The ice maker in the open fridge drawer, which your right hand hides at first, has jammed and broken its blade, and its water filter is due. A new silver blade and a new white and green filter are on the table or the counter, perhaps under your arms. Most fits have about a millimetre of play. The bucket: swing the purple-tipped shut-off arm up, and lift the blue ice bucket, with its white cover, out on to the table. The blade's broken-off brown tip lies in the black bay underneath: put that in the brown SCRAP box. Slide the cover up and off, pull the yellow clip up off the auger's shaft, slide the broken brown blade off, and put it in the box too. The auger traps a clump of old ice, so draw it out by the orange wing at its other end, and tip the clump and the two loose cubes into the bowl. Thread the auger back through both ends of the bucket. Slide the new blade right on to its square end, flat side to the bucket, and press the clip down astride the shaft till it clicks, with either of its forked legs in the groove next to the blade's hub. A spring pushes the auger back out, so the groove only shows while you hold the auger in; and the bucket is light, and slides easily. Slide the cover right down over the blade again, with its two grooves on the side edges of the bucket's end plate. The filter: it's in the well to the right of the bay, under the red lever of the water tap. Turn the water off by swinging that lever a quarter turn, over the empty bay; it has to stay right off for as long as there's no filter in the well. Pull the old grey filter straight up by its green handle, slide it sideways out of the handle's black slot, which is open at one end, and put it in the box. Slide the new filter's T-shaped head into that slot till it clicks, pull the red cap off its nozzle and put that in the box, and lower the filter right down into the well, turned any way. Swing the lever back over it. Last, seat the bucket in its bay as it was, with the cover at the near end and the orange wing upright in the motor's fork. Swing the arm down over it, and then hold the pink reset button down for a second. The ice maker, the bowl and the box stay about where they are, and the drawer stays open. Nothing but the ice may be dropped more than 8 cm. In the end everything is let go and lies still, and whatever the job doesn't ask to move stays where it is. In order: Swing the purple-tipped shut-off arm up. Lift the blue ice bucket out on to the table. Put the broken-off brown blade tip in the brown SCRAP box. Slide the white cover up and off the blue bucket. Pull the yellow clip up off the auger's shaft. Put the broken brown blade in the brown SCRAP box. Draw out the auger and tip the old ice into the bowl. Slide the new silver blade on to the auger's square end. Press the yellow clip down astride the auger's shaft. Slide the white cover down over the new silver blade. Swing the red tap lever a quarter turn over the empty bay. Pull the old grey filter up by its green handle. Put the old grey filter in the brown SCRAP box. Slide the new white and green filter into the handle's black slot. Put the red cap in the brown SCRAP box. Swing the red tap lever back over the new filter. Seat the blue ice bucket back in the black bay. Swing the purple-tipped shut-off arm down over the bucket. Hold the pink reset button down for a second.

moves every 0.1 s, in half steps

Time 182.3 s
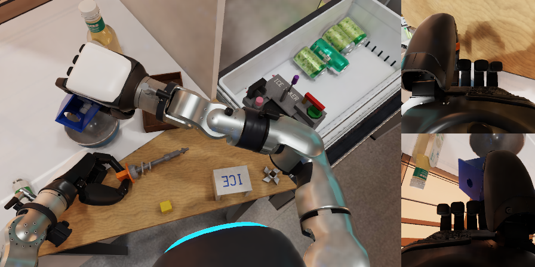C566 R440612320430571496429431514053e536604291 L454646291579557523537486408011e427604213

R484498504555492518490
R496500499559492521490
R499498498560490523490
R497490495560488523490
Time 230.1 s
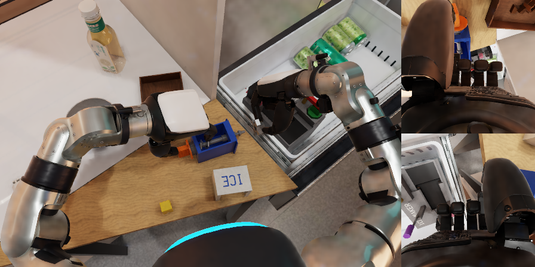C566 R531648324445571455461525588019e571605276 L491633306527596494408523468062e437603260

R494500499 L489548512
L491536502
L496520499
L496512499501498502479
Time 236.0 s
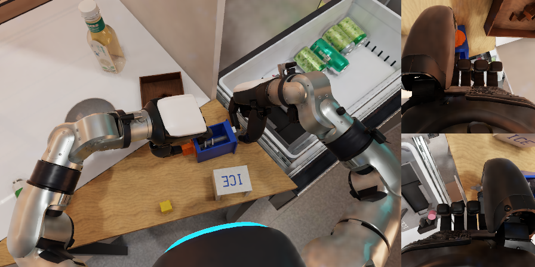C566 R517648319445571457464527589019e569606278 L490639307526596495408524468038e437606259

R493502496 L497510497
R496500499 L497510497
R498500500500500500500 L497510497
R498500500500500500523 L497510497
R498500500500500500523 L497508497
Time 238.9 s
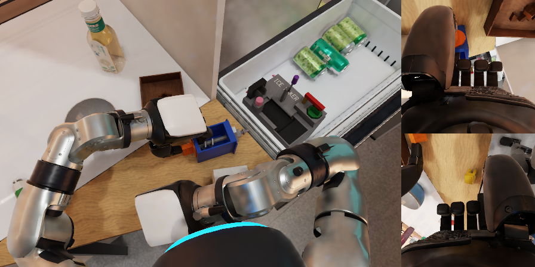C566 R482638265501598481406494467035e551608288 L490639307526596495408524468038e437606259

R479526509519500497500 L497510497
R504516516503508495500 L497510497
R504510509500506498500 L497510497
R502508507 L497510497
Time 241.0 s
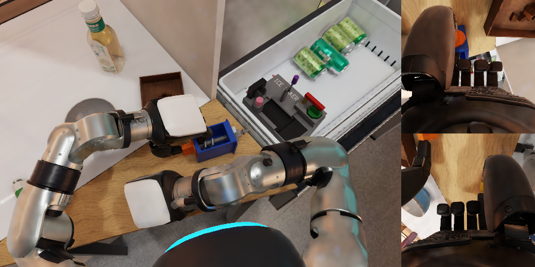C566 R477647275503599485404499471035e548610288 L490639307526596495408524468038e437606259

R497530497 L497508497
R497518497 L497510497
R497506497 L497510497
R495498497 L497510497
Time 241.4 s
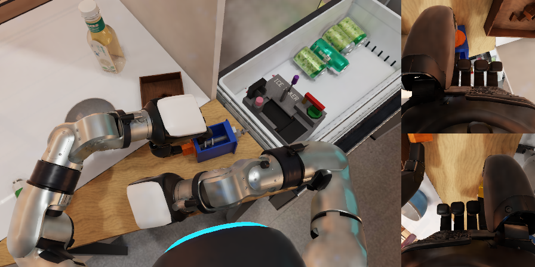C566 R477650275503599486404499471035e549612287 L490639307526596495408524468038e437606259

R495498495 L497508497
R497498495500496502469 L497508497
R497496495500496502469 L497508497
R497496495500498502486 L497510497
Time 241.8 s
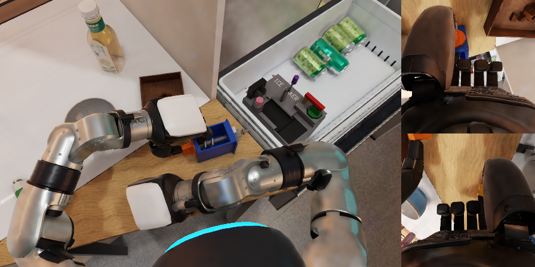C566 R477651275503599486405499470020e549612287 L490639307526596495408524468038e437606259

R499496498500500500493 L497510497
R498498500500500500493 L497508497
R500498500500500500493 L497510497
L497510497
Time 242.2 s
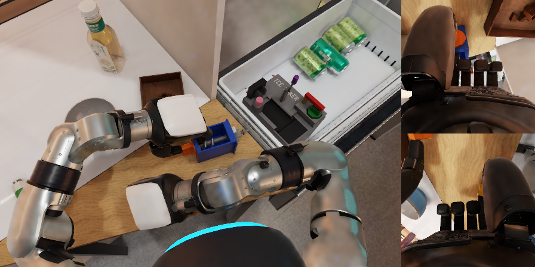C566 R477650275503599486405499470020e549611287 L490639307526596495408524468038e437606259

L497510497
L497508497
L497508497
L497510497
L497510497
L497510497
L497510497
R502472499 L497510497
R504446499 L497508497
R538424503489504501490 L497510497
R572422507481510502490 L497510497
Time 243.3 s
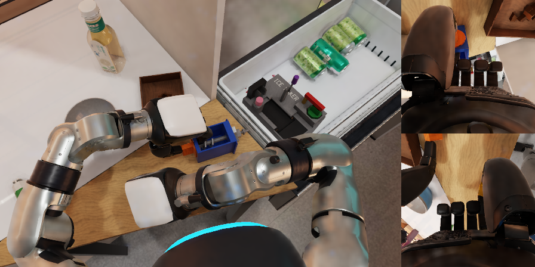C566 R480641276502599484404498472020e551606288 L490639307526596495408524468038e437606259

R594414511477518501490 L497508497
R591406500477522501490 L497510497
R581400506480540499490 L497510497
R573398514482554498490 L497508497
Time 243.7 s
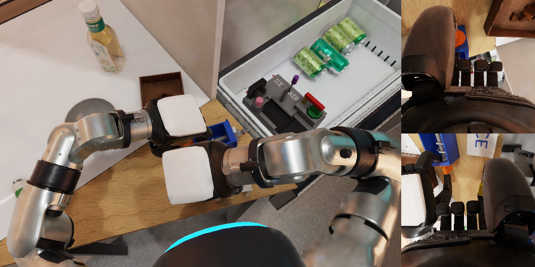C566 R496625278499597475401497490020e565596283 L490639307526596495408524468038e437606259

R553410534486570499490 L497510497
R539426549488580499490 L497510497
R532450570492588500490 L497508497
R533470582494592501490 L497510497
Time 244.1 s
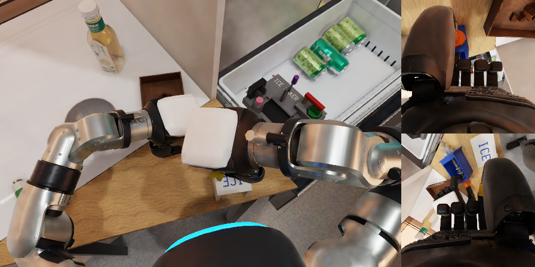C566 R503612287489596476406498533020e568586279 L490639307526596495408524468038e437606259

R543498601496592501490 L497510497
R548514613500592502490 L497508497
R556544615503586497490e502490492 L497508497
R556560615506582493490e493496504 L497508497
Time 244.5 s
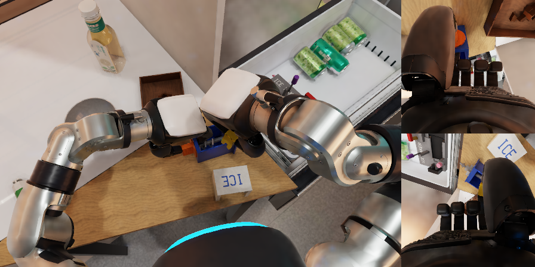C566 R510616304481597483432499573020e568583279 L490639307526596495408524468038e437606259

R558578599507570489490 L497510497
R555582588509562488490 L497510497
R550572572511550488490 L497508497
R545566559510542486490 L497508497
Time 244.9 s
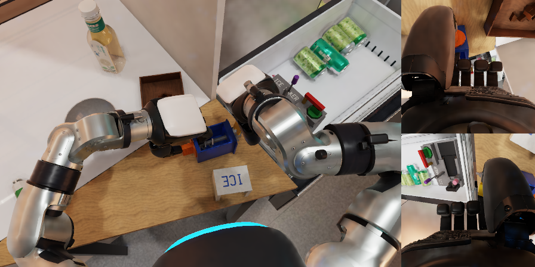C566 R516628315483598491455501589020e565584282 L490639307526596495408524468038e437606259

R535554542509530490490 L497510497
R524548529508518494490 L497508497
R516526518507510498490 L497508497
R508508516506506499490e500496500 L497508497
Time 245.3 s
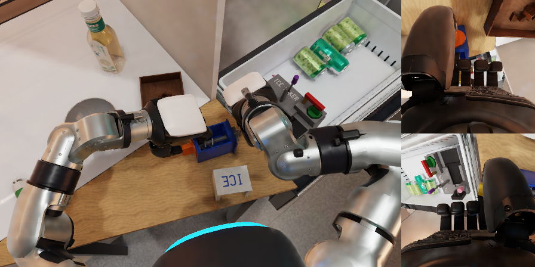C566 R521638319487599494466501594020e562587284 L490639307526596495408524468038e437606259

R505496514506504501490 L497510497
R506498510 L497510497
R508498508 L497508497
R508496510 L497508497
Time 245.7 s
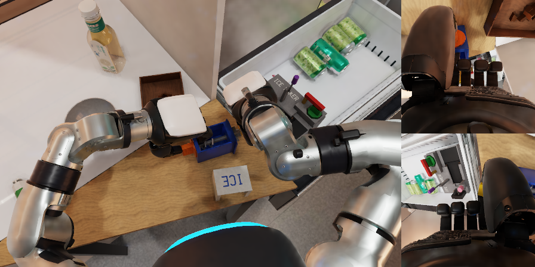C566 R520637319486599495466500594020e562586284 L490639307526596495408524468038e437606259

R506496510 L497510497
R504496509 L497510497
R503498505 L497510497
L497510497
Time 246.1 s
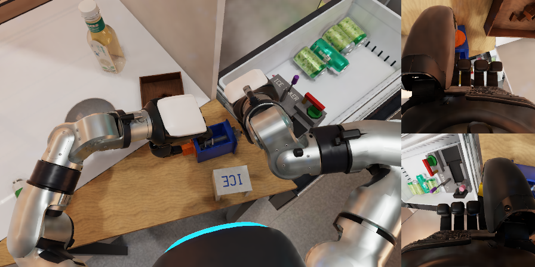C566 R521637320486599496468499595020e562586284 L490639307526596495408524468038e437606259

L497510497
L497508497
L497510497
R502506500 L497510497
R502512500500502498490 L497508497
R502510500 L497508497
R497508497 L497510497
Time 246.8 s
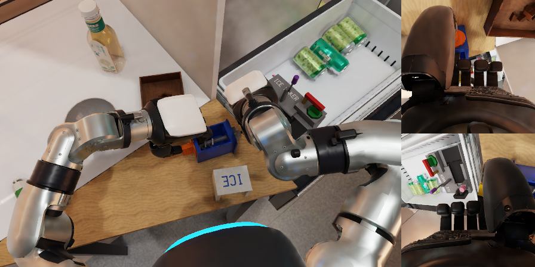C566 R521639320487599497468499595020e562587284 L490639307526596495408524468038e437606259

R495506497 L497510497
R495504497 L497508497
R496500499 L497510497
R496504499 L497510497
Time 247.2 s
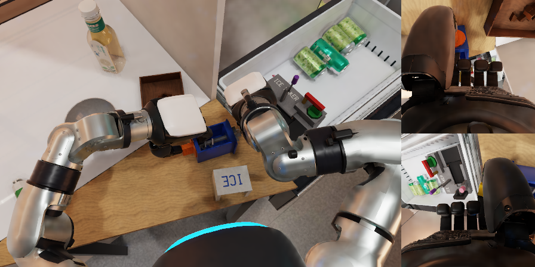C566 R521639320487599497469499595020e561587285 L490639307526596495408524468038e437606259

R496508499 L497508497
R498512500 L497508497
R498514500 L497510497
R498514500 L497508497
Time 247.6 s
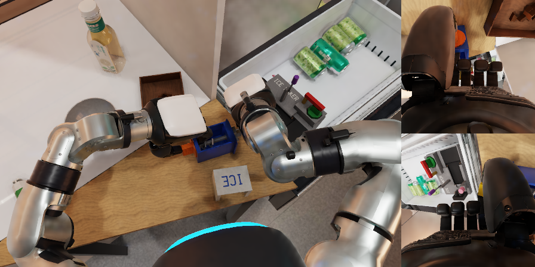C566 R521641320487599497469499595020e561588285 L490639307526596495408523468038e437606259

R498514500 L497510497
R497514497 L497510497
R497514497 L497508497
R496514499 L497510497
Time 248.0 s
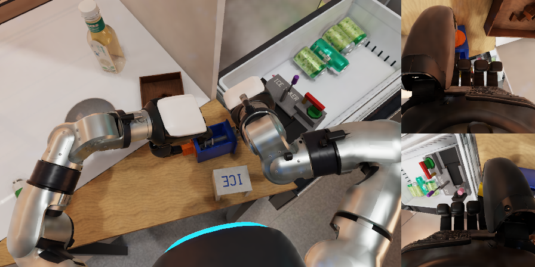C566 R521643320487599497469499595020e560589286 L490639307526596495408524468038e437606259

R496516499 L497510497
R496516499 L497510497
R496514499 L497510497
R497512497 L497508497
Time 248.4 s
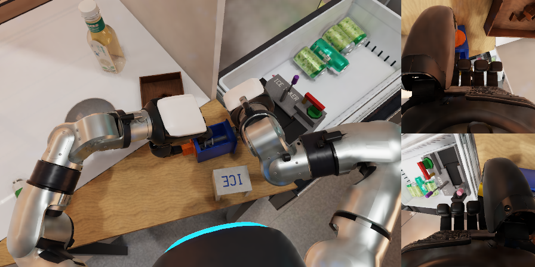C566 R521644321487599498469498595020e560590286 L490639307526596495408524468038e437606259

R497510497 L497508497
R500500500500500500490 L497510497
L497510497
L497508497
L497508497
L497510497
R500496500 L497510497
R500492500 L497510497
R498492500 L497508497
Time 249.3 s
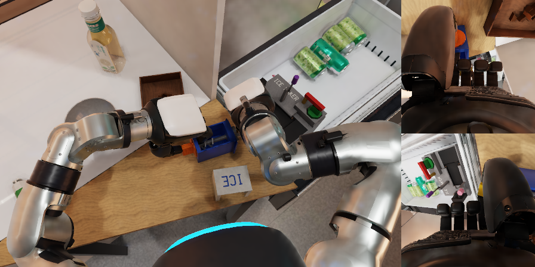C566 R521644321487599498469498595020e560590286 L490639307527596495408524468038e437606259

R498494500 L497508497
R498494500 L497508497
R498494500 L497508497
R498496500 L497510497
R498496500 L497510497
R498496500 L497508497
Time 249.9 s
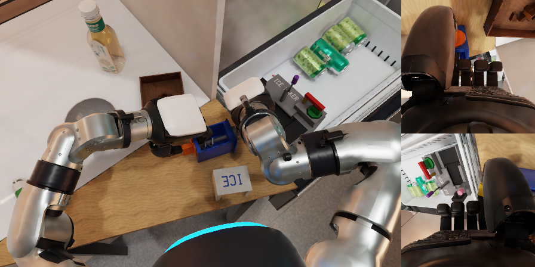C566 R521644321487599498469498595020e560590286 L490639307527596495408524468038e437606259

L497508497
L497510497
L497510497
L497508497
R500504500 L497508497
R500508500 L497508497
R500512500 L497508497
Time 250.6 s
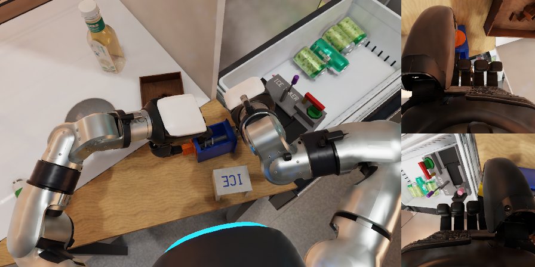C566 R521644321487599498470498595020e560590286 L490639307527596495408524468038e437606259

R500516502 L497508497
R500514500 L497508497
R500510500 L497510497
R500510500 L497508497
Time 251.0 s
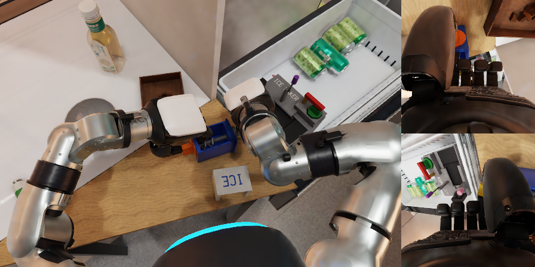C566 R521644321486599498470498595020e560590286 L490639307527596495408524468038e437606259

R499510498 L497508497
R500508498 L497510495
R500508498 L497510495
R499508498 L497508497
R500508498 L497508497
R500500500500500500490 L497510495
L497508495
L497508495
L497508495
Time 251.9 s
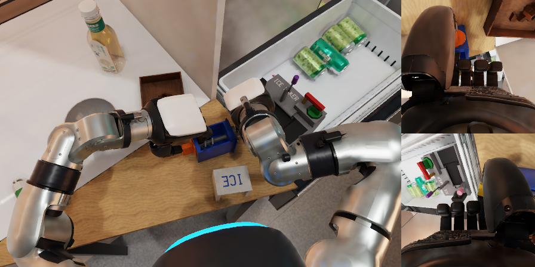C566 R521644321486599498470497595020e560590286 L490639307526596495408524468038e437606259

R500500498 L497508495497500503514
R500498498 L497506495497500503511
L497504495497500503528
L497500497498500501524
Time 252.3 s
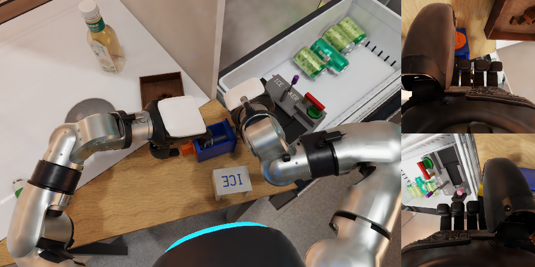C566 R521644321486599498470497595020e560590286 L489640307524597494408521467052e437606259

L500494498500500498515
L504492501500500498505
L504464501
L504438501
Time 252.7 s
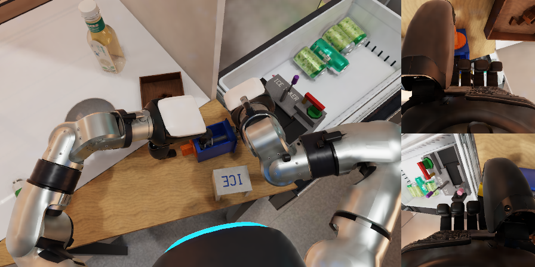C566 R521644321486599498470497595020e560590286 L489638307523597494408520467058e436605259

R502500499500500500526 L498430501498488493500
R502500500500500500526 L491442504496474493500
R500500500500500500515 L479464509490450491496
R498500500500500500506 L476474515488434489500
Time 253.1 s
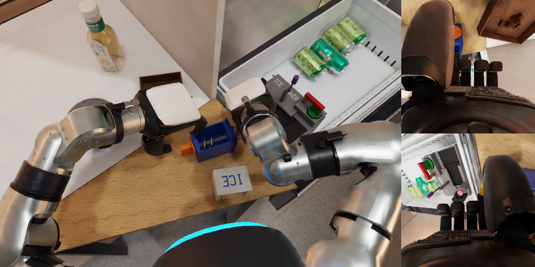C566 R522644321486599499470497595033e561590285 L486631308527596495416520449058e433601256

R498474500 L467482517485424486500
R499448498 L465480516485422486500
R506432493498498500509 L458478512485422486500
R514432487498498500509 L452478509483422484500
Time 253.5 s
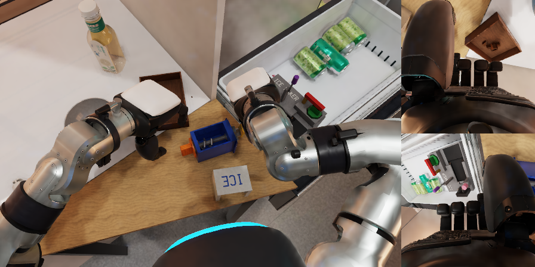C566 R522635321486599500471496596037e562585283 L480629309535594499449518416058e429600249

R532436477496498499523 L447478506482422481500
R545438470496498499521 L441476504482422479500
R532462477496498499513 L436476499483422477500
R510484486498496500506 L433472496483422475500
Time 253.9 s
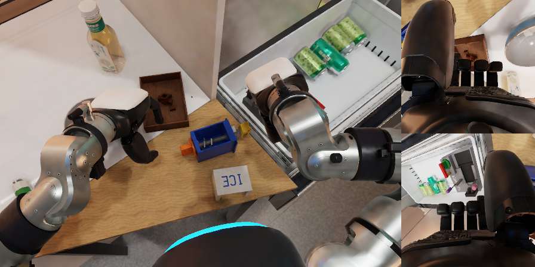C566 R529625318486599499471496596054e569581277 L472626308547588505493509401058e428598246

R495500495498496500505 L430472493484424471500
R499502498498500500505 L426472490487424470500
R500502500498500500505 L447478497494448482500
R500502500498500500505 L470486503500474492500
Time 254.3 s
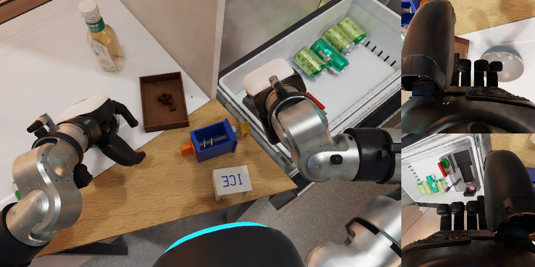C566 R528625317486599499470497595054e569581277 L463623306556582515529498404058e427596244

R502502500498500500505 L486492507502490500500
R502502500500500500505 L488490507504496501500
R500502500500500500505 L487490509505496503500
L488494507505496503500
